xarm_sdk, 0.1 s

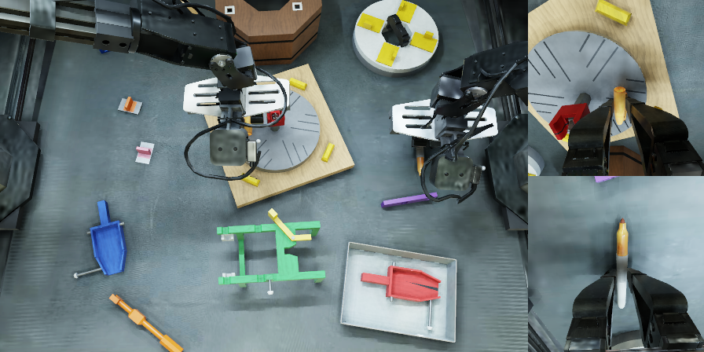R 58 -268 13, 0 -1 -100, 6 100 -1, 11. L 80 22 51, -1 -10 -99, 2 99 -10, 12. Camera -247 -8 722, 33 1 -94, 0 -100 0
right.set_servo_cartesian([57.5, -268.4, 12.8, -179.6, 0.1, 176.8])
right.set_gripper_position(145)
left.set_servo_cartesian([79.5, 21.9, 50.8, -174.0, -0.5, 179.0])
left.set_gripper_position(169)

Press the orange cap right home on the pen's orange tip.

right.set_servo_cartesian([53.2, -265.1, 26.6, -179.5, -0.4, 176.9])
right.set_gripper_position(0)
left.set_servo_cartesian([79.7, 24.8, 61.1, -174.5, -0.6, 179.5])
left.set_gripper_position(0)
